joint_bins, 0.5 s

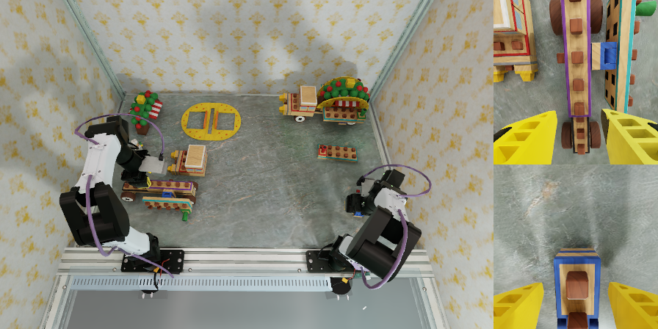R joints -37 71 31 -38 -7 -28, 182 -411 23, 24 -2 -97, -13 -99 -1, 59. L joints 16 87 72 -79 13 106, 245 322 143, -1 -24 -97, -100 5 0, 41. Camera -165 3 954, 49 -1 -87, 0 -100 1

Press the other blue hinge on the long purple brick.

129 128 129 127 128 129 147 128 128 128 128 128 128 111
